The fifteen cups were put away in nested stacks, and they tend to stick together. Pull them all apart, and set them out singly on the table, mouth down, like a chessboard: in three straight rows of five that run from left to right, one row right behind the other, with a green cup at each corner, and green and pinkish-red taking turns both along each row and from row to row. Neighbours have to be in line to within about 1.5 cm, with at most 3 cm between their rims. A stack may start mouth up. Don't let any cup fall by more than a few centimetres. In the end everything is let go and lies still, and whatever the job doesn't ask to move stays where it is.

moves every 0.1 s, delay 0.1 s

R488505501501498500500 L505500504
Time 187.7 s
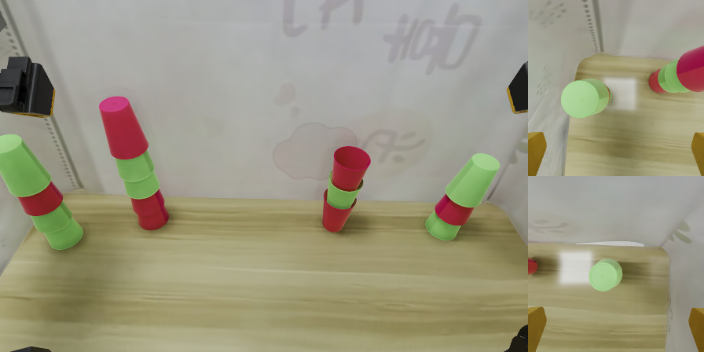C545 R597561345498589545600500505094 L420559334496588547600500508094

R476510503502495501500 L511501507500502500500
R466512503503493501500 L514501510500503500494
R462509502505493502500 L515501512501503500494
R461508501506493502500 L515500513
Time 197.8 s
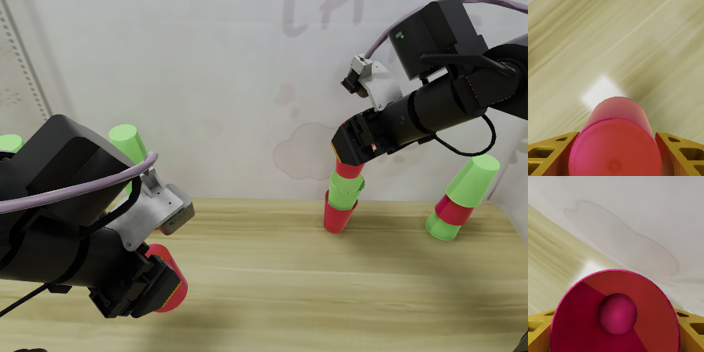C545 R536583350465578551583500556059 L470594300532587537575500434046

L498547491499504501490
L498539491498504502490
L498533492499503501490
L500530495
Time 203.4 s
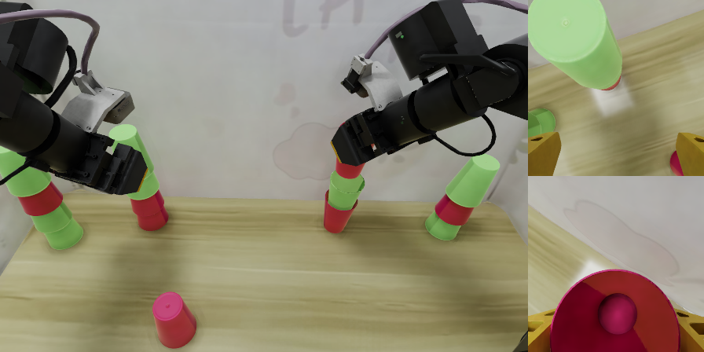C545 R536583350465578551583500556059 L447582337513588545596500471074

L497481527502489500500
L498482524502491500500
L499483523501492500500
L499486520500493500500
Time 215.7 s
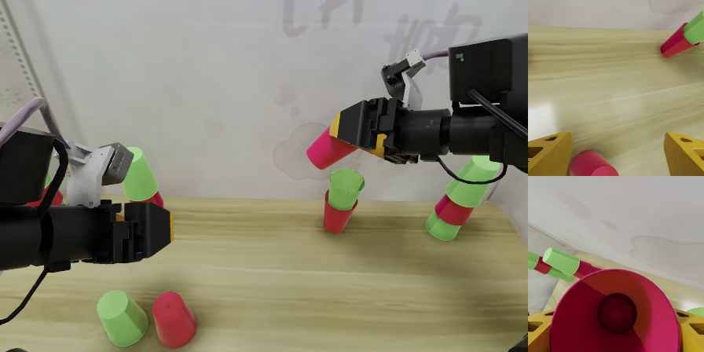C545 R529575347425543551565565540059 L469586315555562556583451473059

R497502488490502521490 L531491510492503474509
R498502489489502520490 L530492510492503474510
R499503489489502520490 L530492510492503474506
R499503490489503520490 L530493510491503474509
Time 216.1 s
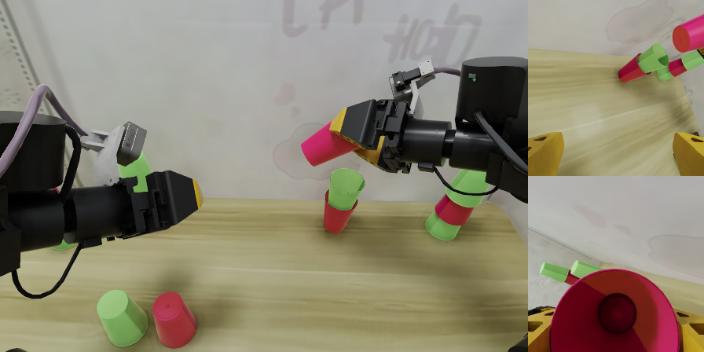C545 R528573345419526552548580535059 L479581323571541557564429471074

R499503490489503520490 L530494509490504474507
R498504490488502519490 L531495509490505475510
R498504490488502519490 L530495510490505476507
R498504490489502519490 L531496511489504476505
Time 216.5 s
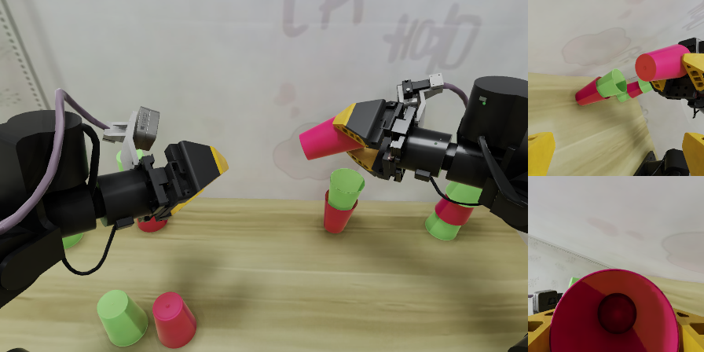C545 R528572345417514554534589529059 L487576328581521555544416468085

R497505490489502519490 L531498513489504477500
R497507491488502518490 L531497514489504478500
R498509494488503516490 L528499516489502480500
R499512497488503512490 L521503514489501485500
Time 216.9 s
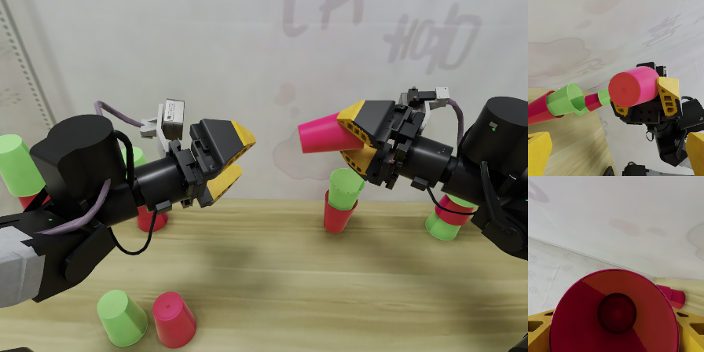C545 R527569343416498554515595526059 L498572334586499550518407468087

R499512498489503510490 L517505512490500490500
R500510498491503508490 L516503511492500493500
R500510498493502507490 L516498510495500495500
R500510498494502505490 L514494510498499495500
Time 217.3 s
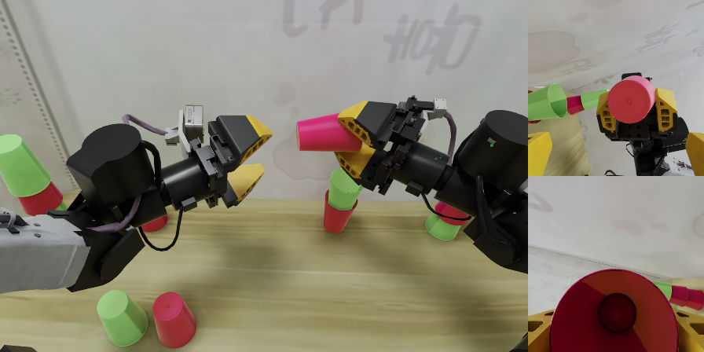C545 R527569342417493556506598521059 L503575336586497550510403477087

R500511498494502504490 L512487510501499495500
R500510497495502503490 L511486510501499496500
R500510497495502503490 L511488510501500496500
R500510498495502503490 L512487509502500496500
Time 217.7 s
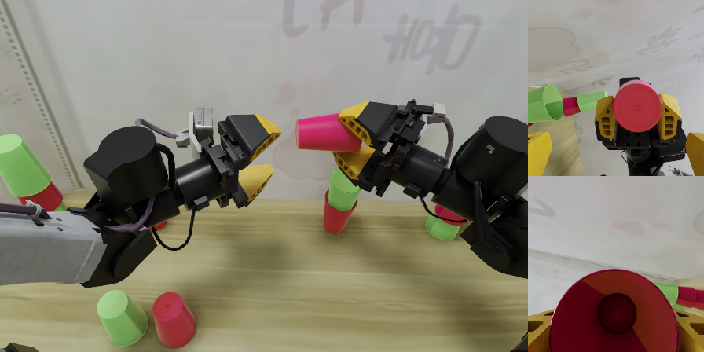C545 R526569342418491557503598519059 L506574337586494551506403477087

R500510498496501503490 L512489509502500496500
R501510498496501502490 L509489508502500497500
R501510497496501501490 L506490507
R501509497496501501490 L505490505
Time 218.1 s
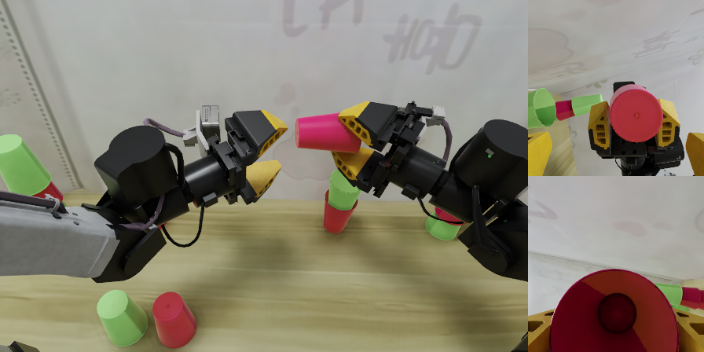C545 R526570342419490557500599517059 L508574339585492551504403478087

R500509497497501500490 L505490505
R501506498 L505490505
R501502499 L505490505
L504492503
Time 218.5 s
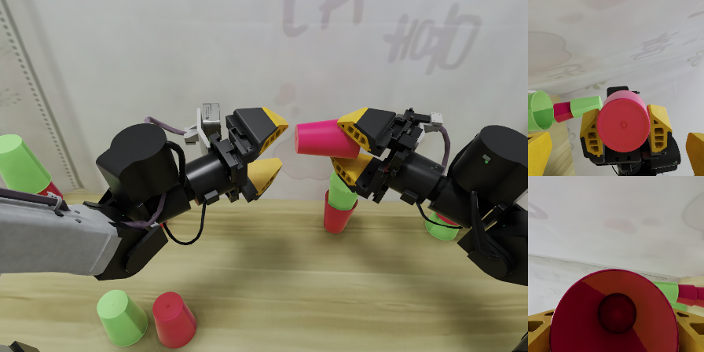C545 R526572342419492558501599514059 L508572340585490551503403477087

L502496501
hold
hold
hold
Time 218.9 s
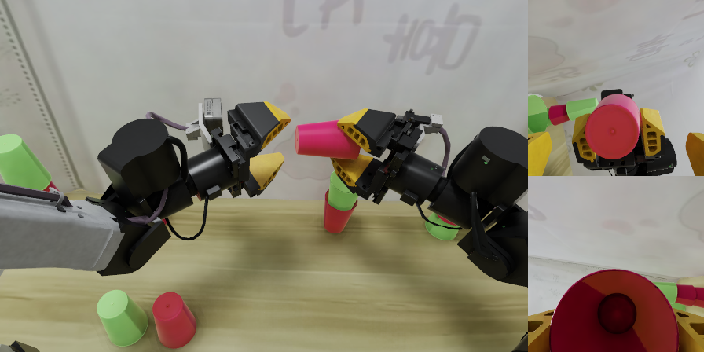C545 R527572342419492558501599514059 L509571340585490551503403476087

hold
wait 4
L509501502
L516502504
L517503504
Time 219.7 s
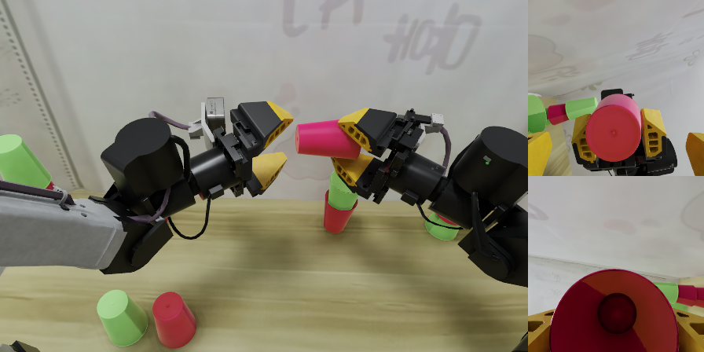C545 R527571342419492558500599515059 L512572340586490550502403476087

L513502504
L511500503
L510499503
L508500503
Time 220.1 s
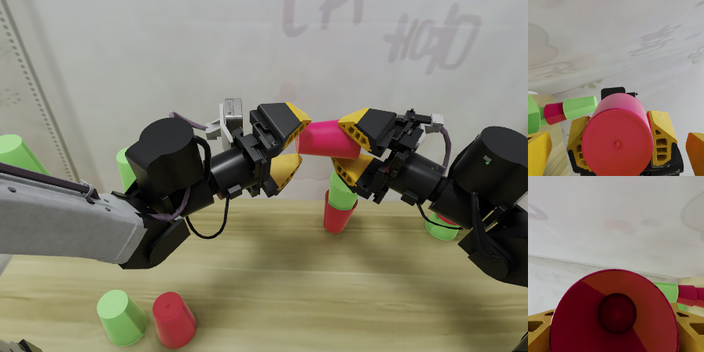C545 R527571342419492558500599515059 L517572341586490550502403476087

L506500503
L506500502
L507500502
L506500502
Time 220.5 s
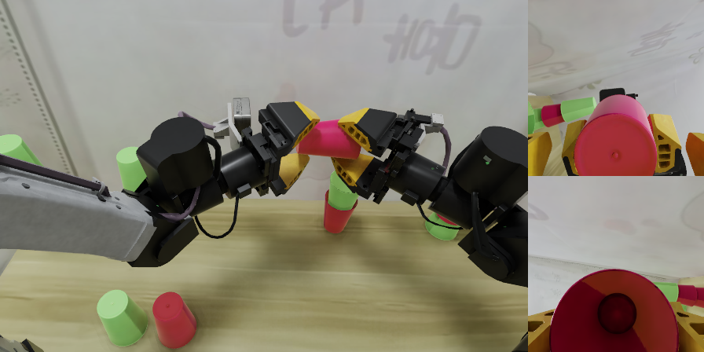C545 R527571342419492558500599515059 L519572341586490550502403476087

L503501502500499501475
L500501502500499501475
L500502501500499501488
L500503501
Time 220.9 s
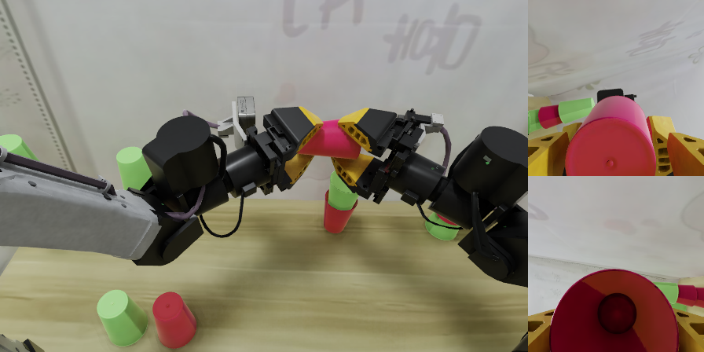C545 R527571342419492558500599515059 L520571341586489550502403476063

L500503501
L500503501
L500502501500500501474
L500501500500500501474
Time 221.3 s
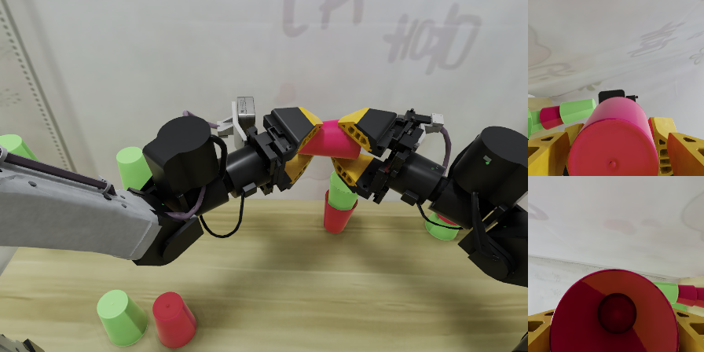C545 R527571342419492558500599515059 L520572341586490551503403476048

L500500500500500500488
L500500500500500500491
L500501500500500500491
L500501500500500500491
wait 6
R500500500500500500524
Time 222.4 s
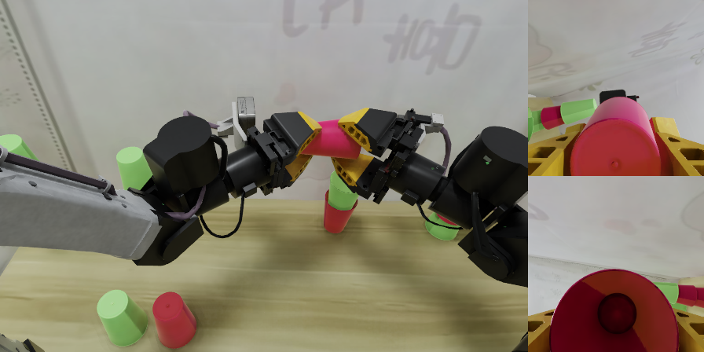C545 R527571342419492558500599515059 L520572342586490551503403476046

R500500500500500500524
R500500500500500500515
L499497499
L499497499
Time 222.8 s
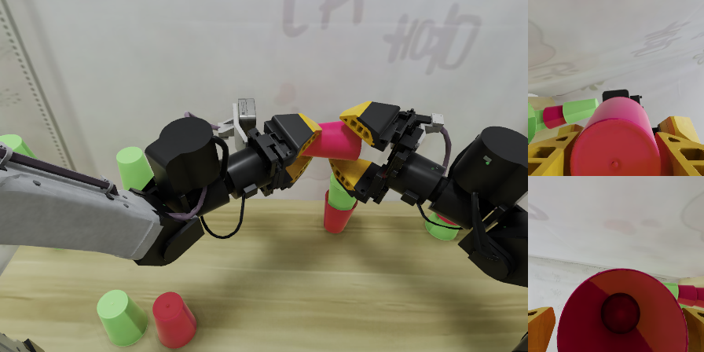C545 R527571342419492559500599515082 L520573342586491551503403476046

L499497499
L499497499
L499497499
R506500500 L493498499
R512500501 L487498499
R521501501 L481507497
R529504503 L475518496
R532506502497499494500 L479528496500502508490
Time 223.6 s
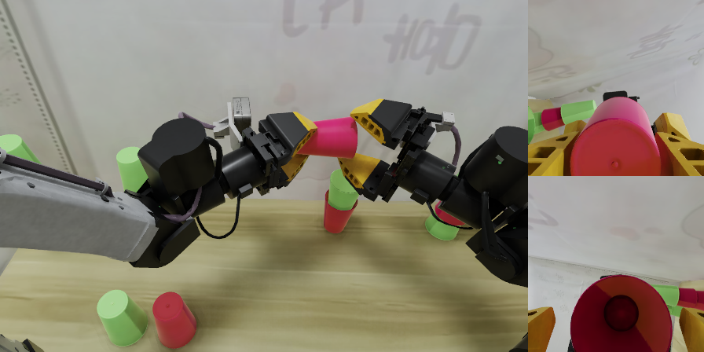C545 R533570343421490560500599516082 L516573341585487552502404474046

R532507501496497488500 L486532496500505516490
R529501499498496484500 L491527495504507521490
R526491500503494482500 L493516492508509521490
R523482501507493480500 L494509493511510521490
